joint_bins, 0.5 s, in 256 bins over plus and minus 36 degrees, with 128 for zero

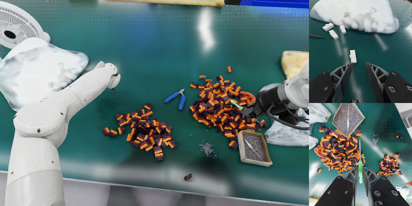R joints -103 50 94 -103 -80 -39 -37, 432 -262 243, 26 23 -94, -67 75 0, 7. L joints 2 -58 21 -49 -156 -15 67, 614 409 55, 31 56 -76, 94 -32 15, 32. Camera 98 28 724, 56 6 -82, 10 -100 0

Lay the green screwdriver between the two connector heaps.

126 129 129 130 128 129 128 0 130 128 130 132 125 128 126 102
